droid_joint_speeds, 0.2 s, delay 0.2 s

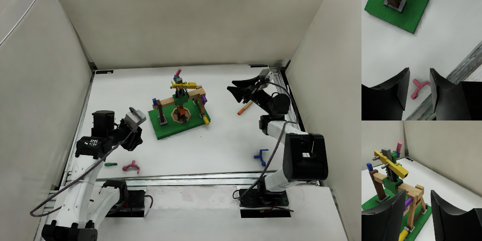R joints -3 86 40 70 -52 21, 386 -177 302, 59 76 25, 79 -61 -2, 36. L joints -7 46 50 -52 27 27, 201 216 209, 54 -52 -66, -70 -71 -1, 31. Camera -191 23 964, 53 2 -85, -1 -100 -3

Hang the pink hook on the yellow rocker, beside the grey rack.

[-0.02, 0.04, 0.01, 0.04, -0.04, 0.03, 0.59, -0.18, 0.46, 0.21, -0.36, -0.20, 0.30, 0.66]
